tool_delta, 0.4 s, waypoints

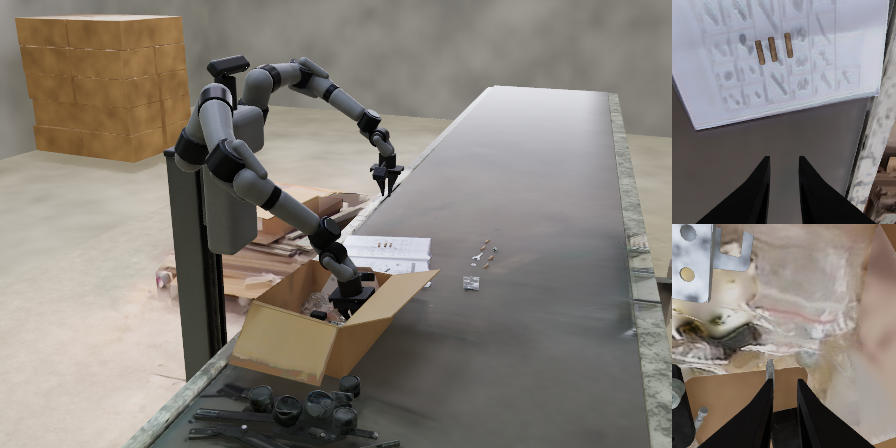R 55 803 1471, 19 98 -2, 90 -18 -40, 15. L 168 663 2119, 0 100 0, -95 0 32, 18. Camera 839, 0 34 94, 100 0 0

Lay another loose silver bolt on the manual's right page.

R492491516500502503501 L500500500500500500501
